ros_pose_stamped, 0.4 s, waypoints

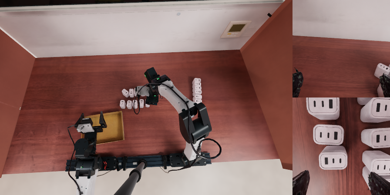R 358 -52 94, 5 24 -97, 99 -11 3, 70. L 243 253 187, 99 5 -10, 5 -100 2, 93. Camera 49 -18 915, 36 -2 -93, -5 -100 0
right_pose: {position: {x: 0.3576, y: -0.0516, z: 0.0938}, orientation: {x: -0.738, y: -0.664, z: -0.099, w: 0.072}}
right_gripper: {position: 0.0703}
left_pose: {position: {x: 0.2428, y: 0.2530, z: 0.1871}, orientation: {x: -0.742, y: -0.026, z: -0.670, w: 0.011}}
left_gripper: {position: 0.0926}

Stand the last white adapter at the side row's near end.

right_pose: {position: {x: 0.3476, y: -0.0465, z: 0.0839}, orientation: {x: -0.733, y: -0.669, z: -0.088, w: 0.086}}
right_gripper: {position: 0.0712}
left_pose: {position: {x: 0.2428, y: 0.2530, z: 0.1871}, orientation: {x: -0.742, y: -0.025, z: -0.670, w: 0.011}}
